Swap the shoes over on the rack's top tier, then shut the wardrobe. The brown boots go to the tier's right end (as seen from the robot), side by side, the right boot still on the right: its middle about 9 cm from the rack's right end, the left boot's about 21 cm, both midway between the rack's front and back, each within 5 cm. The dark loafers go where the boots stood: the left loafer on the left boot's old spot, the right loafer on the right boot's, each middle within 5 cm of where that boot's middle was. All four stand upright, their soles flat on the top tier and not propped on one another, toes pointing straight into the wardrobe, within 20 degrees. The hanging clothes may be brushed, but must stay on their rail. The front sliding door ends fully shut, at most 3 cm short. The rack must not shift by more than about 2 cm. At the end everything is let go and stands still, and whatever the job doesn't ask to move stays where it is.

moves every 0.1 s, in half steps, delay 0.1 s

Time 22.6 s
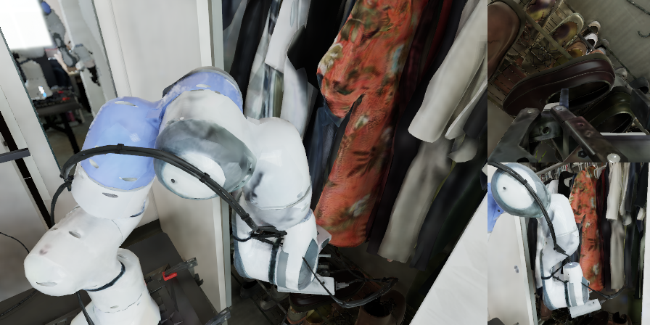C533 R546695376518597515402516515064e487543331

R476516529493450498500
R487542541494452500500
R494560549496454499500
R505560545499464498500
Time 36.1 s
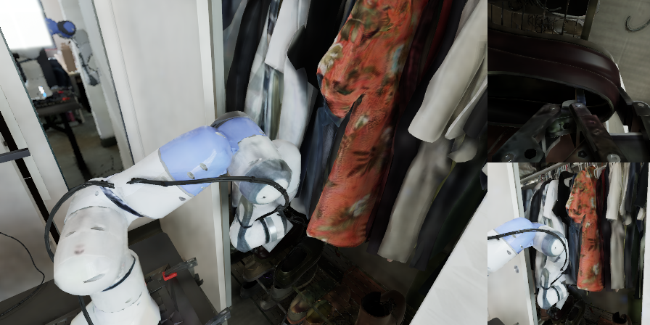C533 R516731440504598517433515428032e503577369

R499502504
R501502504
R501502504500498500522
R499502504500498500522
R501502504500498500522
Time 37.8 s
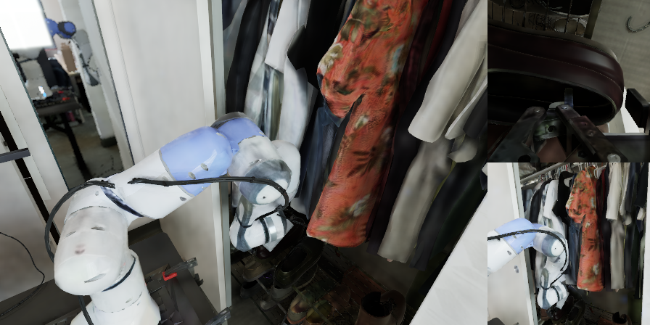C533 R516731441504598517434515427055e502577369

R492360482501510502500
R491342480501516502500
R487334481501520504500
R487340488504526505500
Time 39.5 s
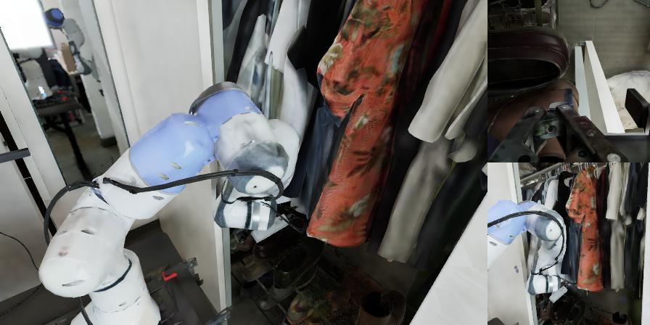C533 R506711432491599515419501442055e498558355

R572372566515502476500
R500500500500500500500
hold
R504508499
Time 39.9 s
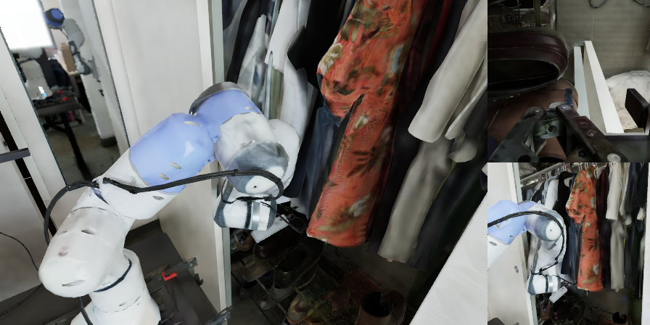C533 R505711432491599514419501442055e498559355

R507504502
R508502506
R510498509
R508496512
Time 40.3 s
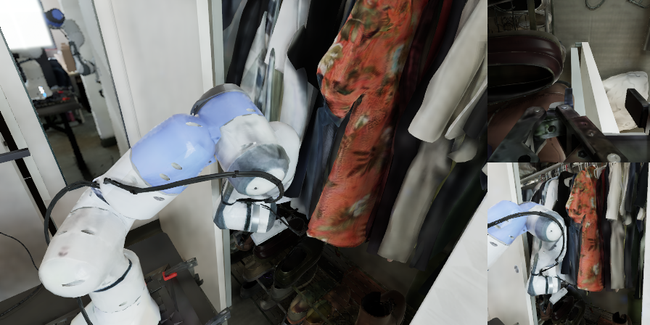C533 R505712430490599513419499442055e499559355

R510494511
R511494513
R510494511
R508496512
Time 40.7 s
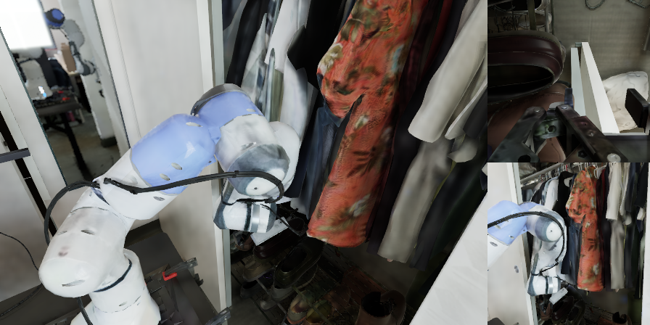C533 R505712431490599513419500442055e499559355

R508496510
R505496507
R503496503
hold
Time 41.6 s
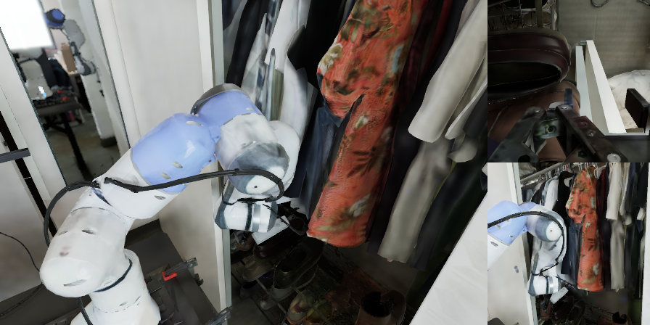C533 R507712432491598516417502444055e499559355

R528480446510550511500
R516468461511552513495
R510460473509554514495
R501452491509554514494
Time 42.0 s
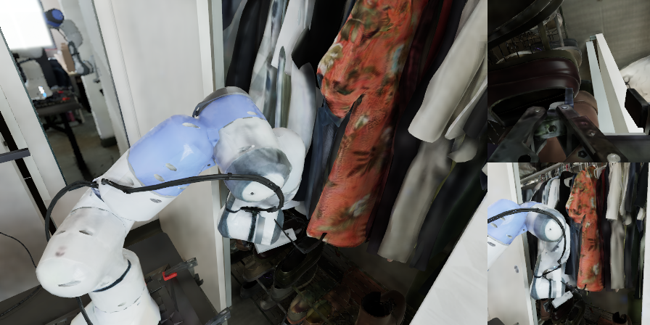C533 R513711426492597524407501464052e499559350

R498444505509554514500
R494440515508552512500
R498434524510552511500
R504430535511554509500
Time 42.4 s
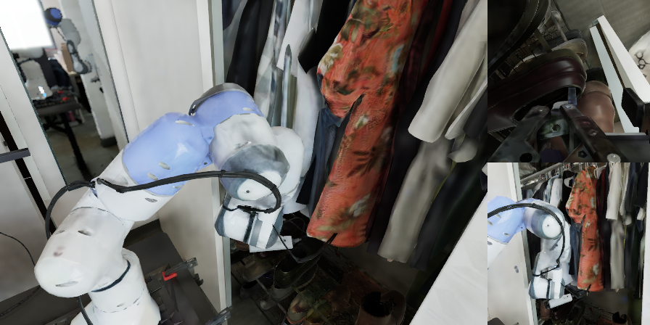C533 R514706427493595531401496489048e498556349

R499438534508554510500
R492452537508554512500
R488464540506552513500
R485478541506552513500
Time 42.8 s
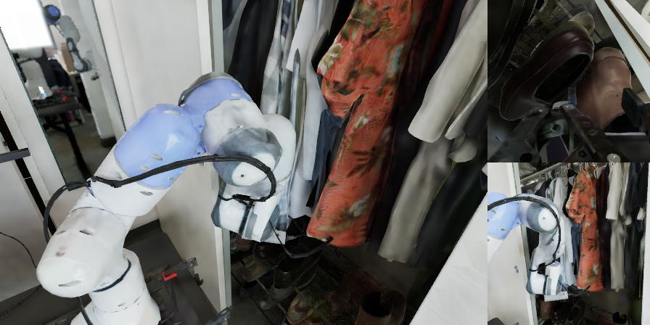C533 R516698435498592539401492515048e494552352

R482490540505552513500
R476498542505550513500
R476502540502544512500
R476506527500534511500
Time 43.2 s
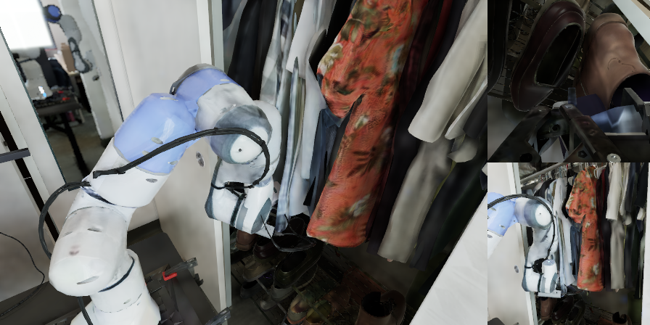C533 R515694445504589545408486537048e490550363

R476510517499526509500
R480512509499522509500
R482516504496518508500
R483518500496516508500
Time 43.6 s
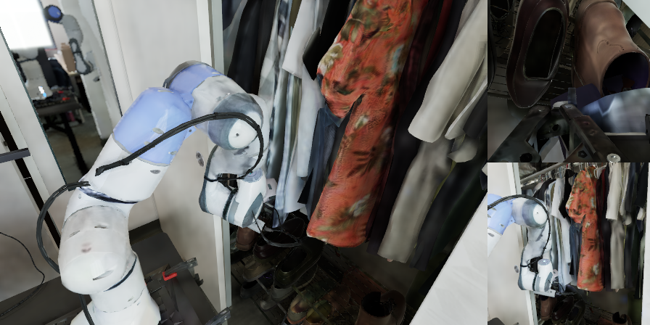C533 R513693451507588547414482547048e486549371

R483520500496514508500
R484520501496512508500
R484520501496512508500
R484522501496512508500
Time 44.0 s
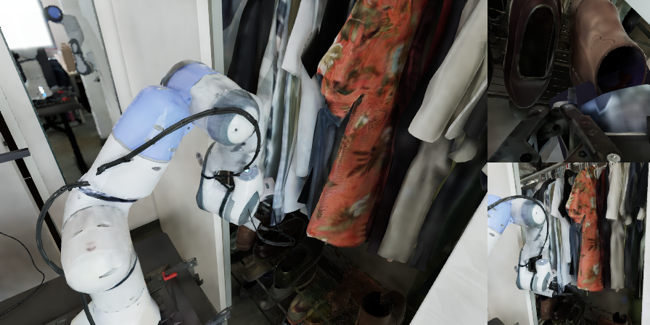C533 R511693454509588547416481551048e484549374

R487522498496510506500
R489524493494508506500
R490524489494506506500
R493524486494504506500
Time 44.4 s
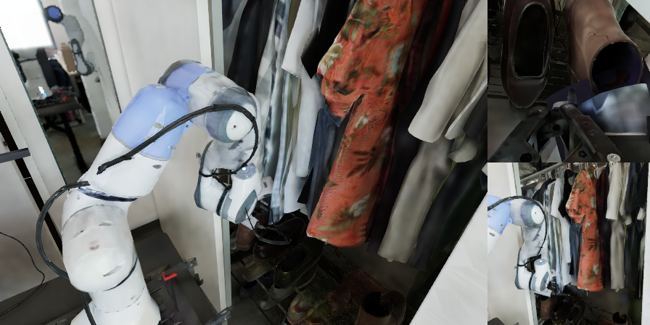C533 R511693456510588547418480553048e483549376

R492524484494504506500
R492524484494504506500
R490524484494504506500
R489520487496502506500
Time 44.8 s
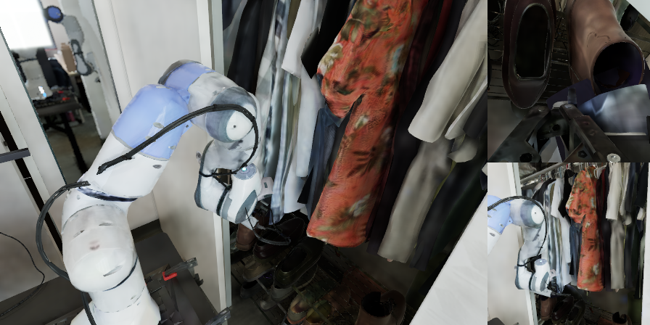C533 R511694455510588547419480554048e483550376

R491514493
R494508496
hold
hold
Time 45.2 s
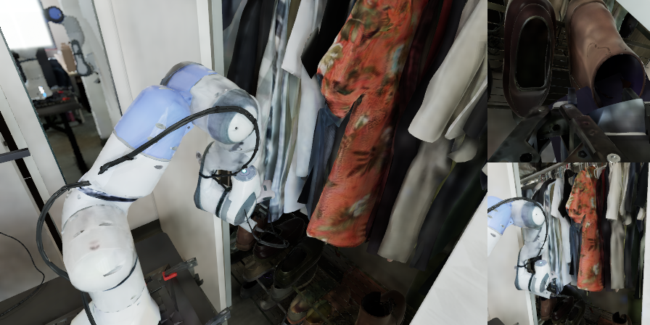C533 R509696454508589545419479555048e484550376

hold
hold
hold
hold
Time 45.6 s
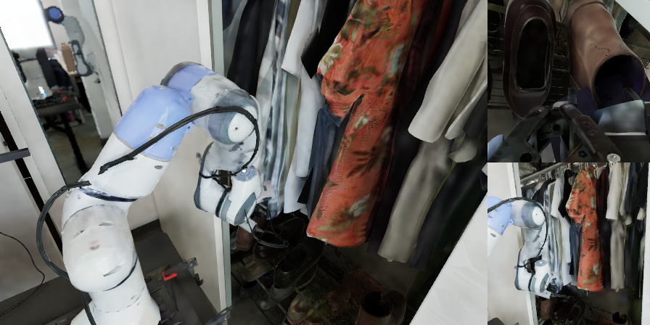C533 R509696454508589545419479555048e484550376

hold
hold
hold
hold
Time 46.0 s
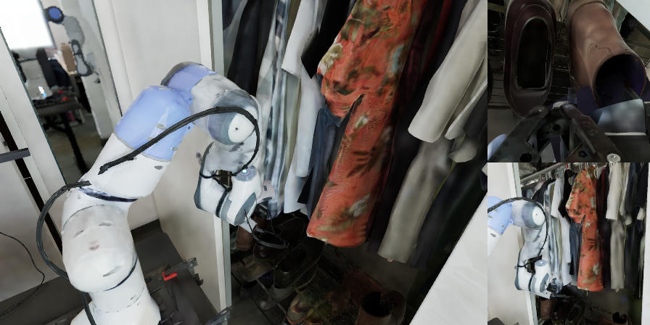C533 R510696454508589545420479556048e484551376

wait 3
R496526508498502501500
R493554517496504501500
R491578524496506501500
R492594532
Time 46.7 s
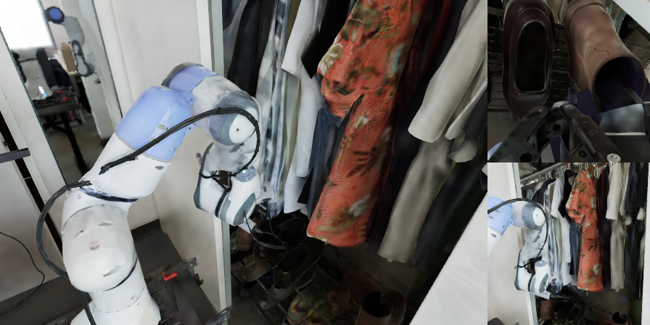C533 R509698454507589544421478557048e484552378

R499594534
R507588533
R515564524504500492500
R517544518504500492500
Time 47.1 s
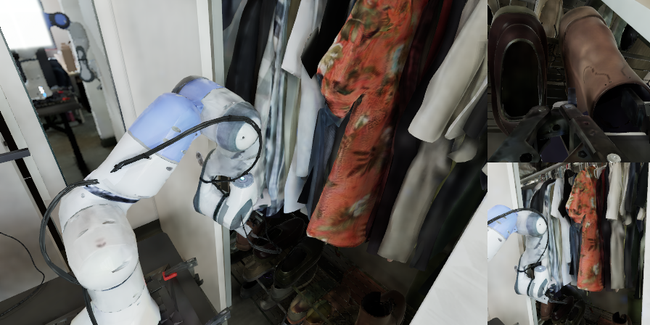C533 R506710457506591542422478559048e486560385

R517526511504500492460
R514514510504498492460
R513508508504498492460
R511508507502498493464
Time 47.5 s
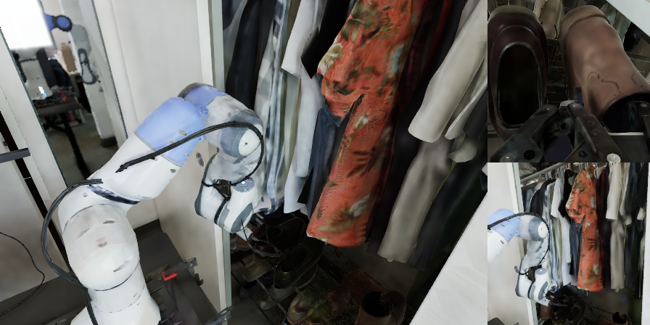C533 R507713458506590543422478559031e487564387

R510508505502498493473
R506508504502500493482
R502508506501498496489
R494508506501498497492
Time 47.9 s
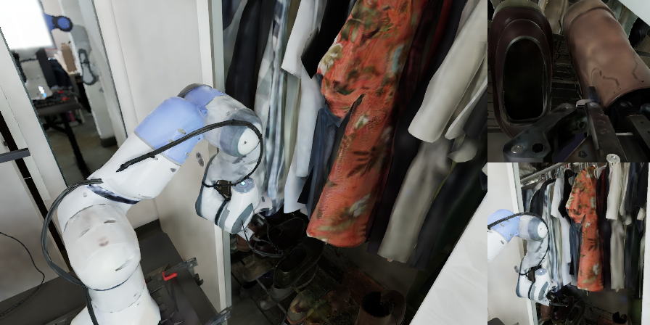C533 R509713458509590543422480559007e486565388

R496506506500500500492
R496506506501500502492
R496506506
R496506506
R496506506
R496506506
R494482506
R494458506
R494424506
R494390506
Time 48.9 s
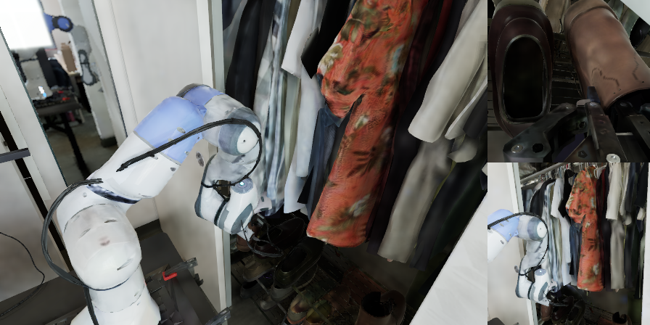C533 R509713459509590543421480558007e485564388

R495356504
R497332497
R498356488
R498352482
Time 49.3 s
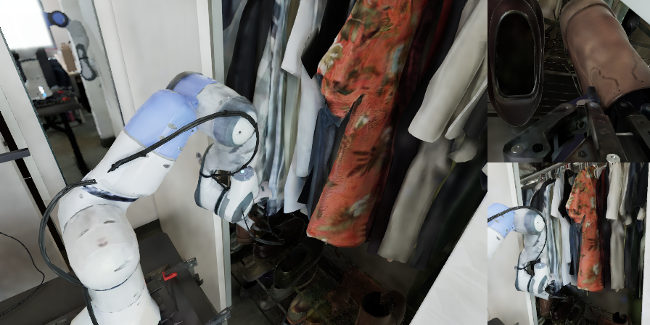C533 R509701462508590544420480557007e483556384

R494350477
R492378477
R495404479
R500426483
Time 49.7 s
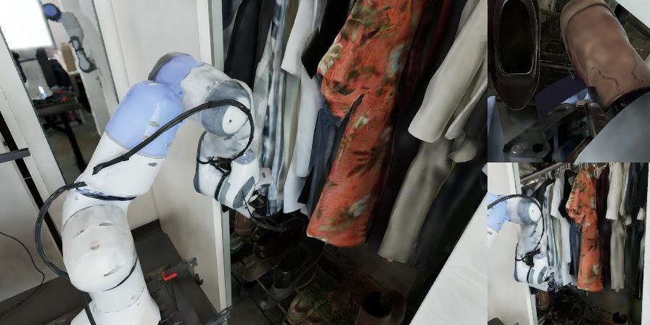C533 R508689461507590543421479557007e479546376

R503440490503504497492
R501452491
R499458490
R503460490
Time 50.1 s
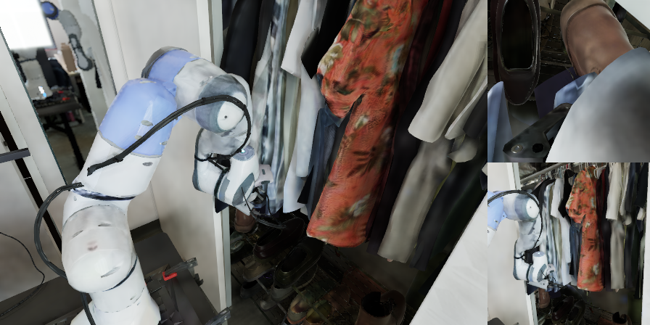C533 R508685460507590544421479557007e477543373

R506466494
R508474497
R504486501
R501496504
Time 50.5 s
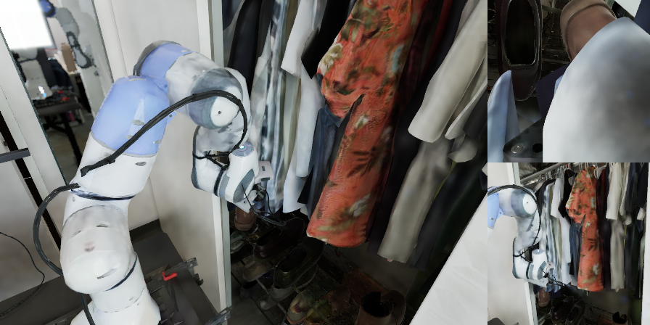C533 R508680459509590544421479558007e476540370

R499504504
R499506504
R501506504
R502506506
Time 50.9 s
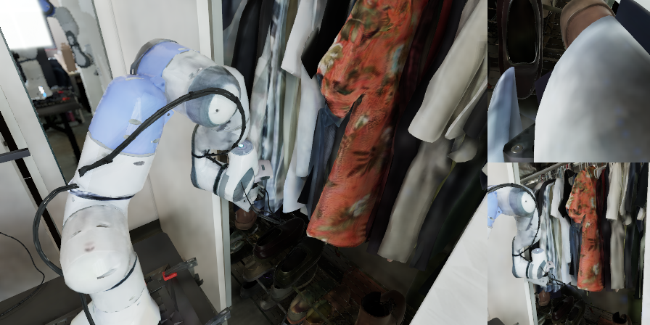C533 R508680459509590543421480558007e475539370

R502506506
R502506506
R502506506
R502506506
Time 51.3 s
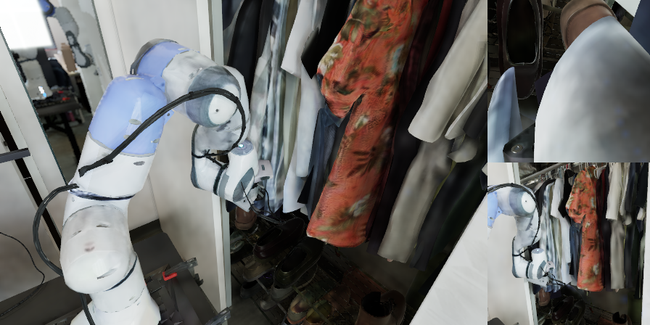C533 R508680459509590543421479558007e475539370

R502504506
R504502505
R505500507
R504500505
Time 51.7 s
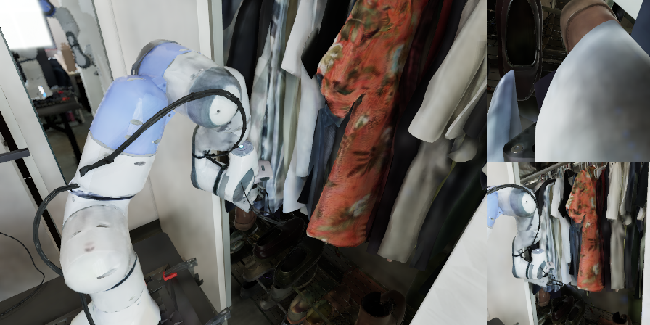C533 R508680459508590543422479558007e475539370

R503500503
hold
hold
hold
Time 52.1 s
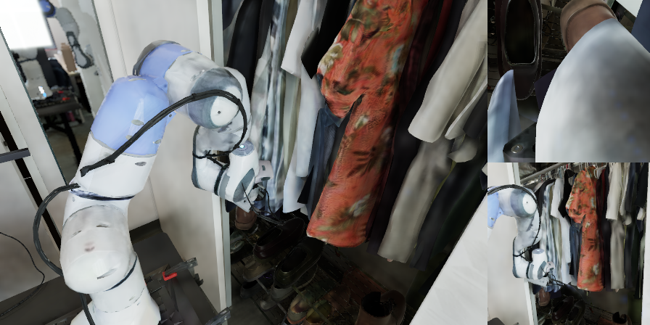C533 R508680459508590544422479558007e476540370

hold
R502498470499508498492
R507498440501514497492
R508496413501522497492
R503492418500522500492
R507486411499524498492
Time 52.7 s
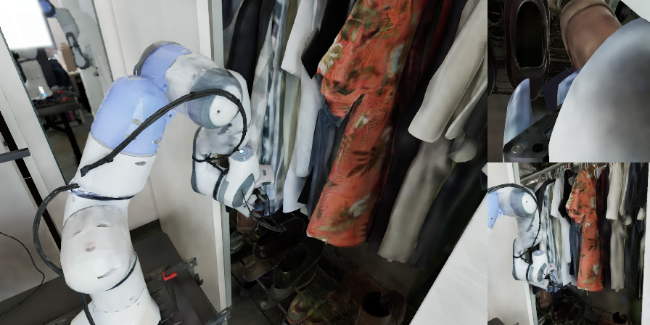C533 R510682454511589544424479561007e476540370

R514478406499526498492
R521476395501528497492
R515476414499522498492
R520478412500522500492
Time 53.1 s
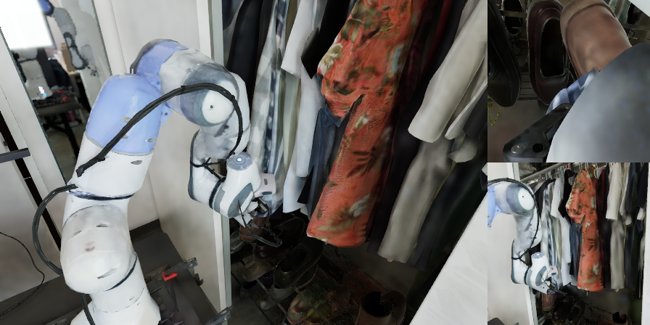C533 R513682443515589543430479568007e475538368

R525480409500522500492
R535480401502524499492
R525480419501520497492
R529480418501518497492
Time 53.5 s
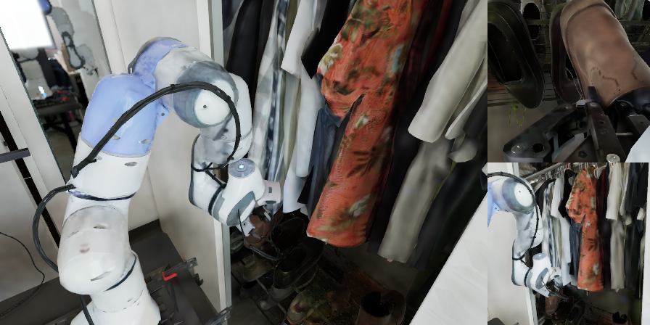C533 R518682433519589541437479575007e475536363

R531480419499518498492
R539480410502520499492
R531480424502516499492
R534482421502518499492
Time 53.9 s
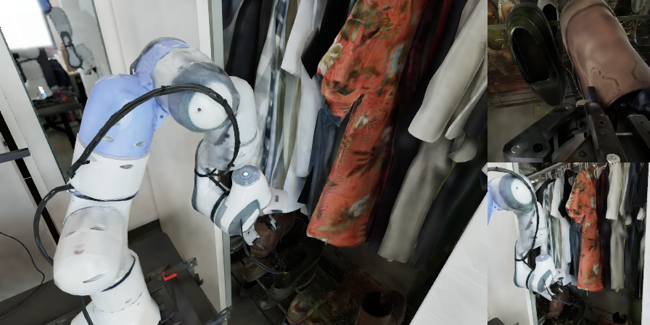C533 R524682423523589540442479579007e476536359

R535482418502518499492
R539482412502520499492
R530482428502516499492
R534482427501518497492
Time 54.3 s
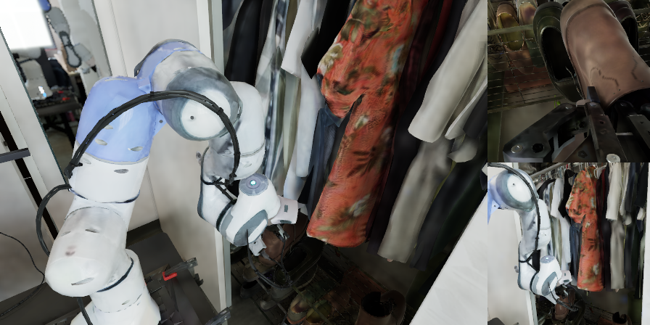C533 R531682413526589539448479583007e478536353

R538482427501518497492
R545482421502520499492
R533482438502516499492
R546482437502516499492
